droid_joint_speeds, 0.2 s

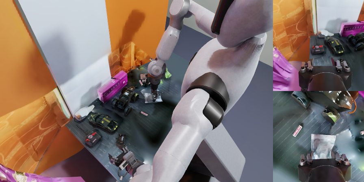R joints 24 63 -113 98 123 -26 25, 331 -159 57, -1 -1 -100, 61 -79 0, 61. L joints 31 -3 77 -115 -59 -32 -31, 304 327 172, 79 -22 -58, -26 -96 0, 59. Camera -11 598 1203, 33 -52 -79, -84 -54 0

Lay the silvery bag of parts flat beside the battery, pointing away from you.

[-0.26, 0.36, 0.46, -0.15, 1.00, 0.35, 0.72, 0.77, 0.00, 0.00, 0.00, 0.00, 0.00, 0.00, 0.00, 0.33]
